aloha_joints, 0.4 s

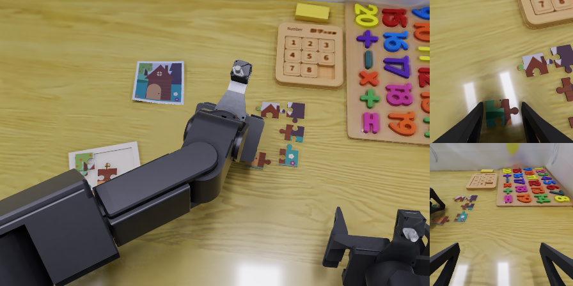R joints 13 12 7 -114 -10 -11 31, 387 -223 78, 93 1 -36, 0 -100 -3, 99. L joints 44 -5 -68 68 46 41 -47, 554 -22 13, 58 -14 -80, -24 -97 0, 46. Camera 108 -27 760, 49 4 -87, 8 -100 0
[0.774, -0.081, -1.181, 1.180, 0.801, 0.723, -0.829, 0.46, 0.229, 0.205, 0.117, -1.996, -0.172, -0.193, 0.536, 0.99]

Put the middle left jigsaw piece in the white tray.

[0.761, -0.089, -1.179, 1.180, 0.806, 0.721, -0.826, 0.34, 0.229, 0.205, 0.117, -1.996, -0.172, -0.193, 0.536, 1.00]
